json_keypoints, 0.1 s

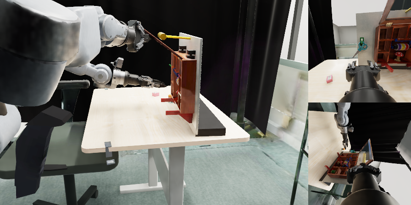R 476 180 342, 59 80 -14, 8 11 99, 0. L 585 491 106, 98 -2 -20, -2 -100 0, 57. Camera 350 -734 406, 15 94 -30, 99 -15 0
{"right": {"points": [405.5, 83.9, 358.1, 475.3, 178.4, 331.6, 476.9, 180.6, 351.4]}, "left": {"points": [467.3, 494.0, 129.0, 584.1, 452.6, 105.5, 585.9, 530.0, 105.5]}}

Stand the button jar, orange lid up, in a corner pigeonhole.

{"left": {"points": [471.5, 525.9, 84.7, 588.6, 486.4, 59.7, 589.1, 564.2, 60.0]}}
